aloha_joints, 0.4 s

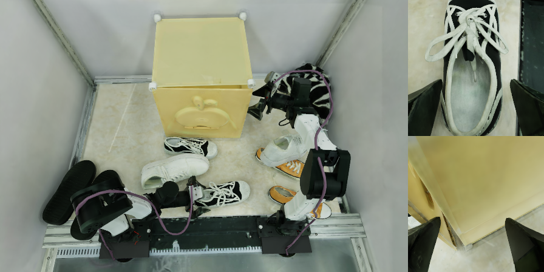R joints -5 98 72 -2 -64 -25, 444 -199 231, 47 86 -20, 87 -48 -2, 86. L joints -62 91 10 61 18 7, 112 -9 41, 15 -94 -32, -99 -16 0, 86. Camera -113 4 996, 47 -1 -88, -3 -100 0
[-1.081, 1.580, 0.167, 1.061, 0.320, 0.115, 1.00, -0.095, 1.710, 1.255, -0.036, -1.110, -0.443, 1.00]

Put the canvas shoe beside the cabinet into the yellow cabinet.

[-1.094, 1.689, 0.195, 1.147, 0.284, 0.094, 1.00, -0.098, 1.703, 1.242, -0.035, -1.073, -0.444, 1.00]
